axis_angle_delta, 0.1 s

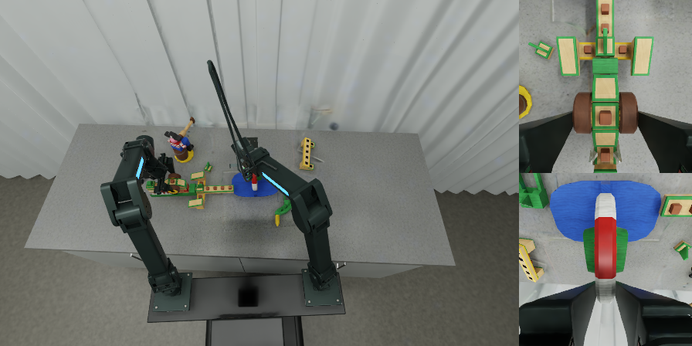R 425 -34 211, 46 -2 -89, 0 100 -2, 20. L 384 296 179, 0 -23 -97, -100 -1 0, 72. Camera -93 -45 1137, 46 -1 -89, -3 -100 -1

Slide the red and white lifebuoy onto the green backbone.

right position: -2.2 1.2 0.5; rotation: 0.24 -0.94 0.23 2.6; gripper: 0.5
left position: 0.0 0.0 0.0; rotation: 0.50 -0.86 -0.05 0.1; gripper: 5.7
